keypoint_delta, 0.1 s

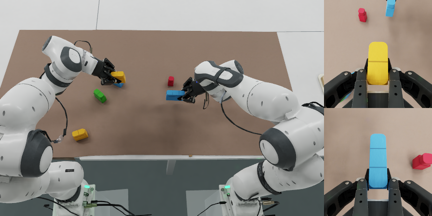R 111 1091 607, -63 77 4, 4 -1 100, 31. L -188 988 640, 66 75 4, 7 -1 -100, 31. Camera 1181, 2 90 44, 100 -2 0

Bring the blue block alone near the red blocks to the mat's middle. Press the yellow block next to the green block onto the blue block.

R451508510501500527498501465 L530497481494504533498504471
